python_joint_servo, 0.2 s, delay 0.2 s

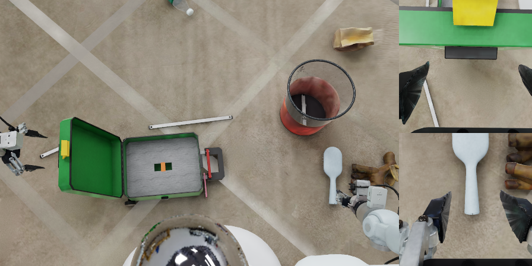R joints -6 -4 -91 101 96 9 11, 237 -540 145, 45 -9 -89, -19 -98 0, 51. L joints -58 -21 118 -68 -55 -25 75, 418 418 377, -1 -62 -79, -100 1 1, 92. Camera 99 -10 1425, 30 -3 -95, -10 -99 0
right.servo_j([-0.111, -0.066, -1.596, 1.758, 1.682, 0.152, 0.191])
right.gripper.move(0.051)
left.servo_j([-1.016, -0.359, 2.068, -1.187, -0.966, -0.435, 1.305])
left.gripper.move(0.092)

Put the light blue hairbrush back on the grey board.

right.servo_j([-0.137, 0.109, -1.625, 1.594, 1.767, 0.204, 0.161])
right.gripper.move(0.052)
left.servo_j([-1.016, -0.359, 2.068, -1.188, -0.967, -0.435, 1.304])
